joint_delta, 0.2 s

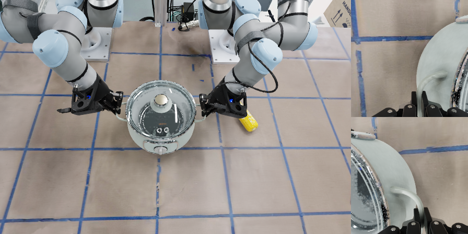R joints 90 -87 120 -124 -70 1, 458 -153 124, 0 34 -94, -2 -94 -34, 9. L joints -89 -95 -119 -57 70 3, 467 157 125, 0 -34 -94, -3 -94 34, 9. Camera 867 0 804, -49 6 -87, 3 100 6

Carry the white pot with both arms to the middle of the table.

R500500503497500500521 L501498501496500501521
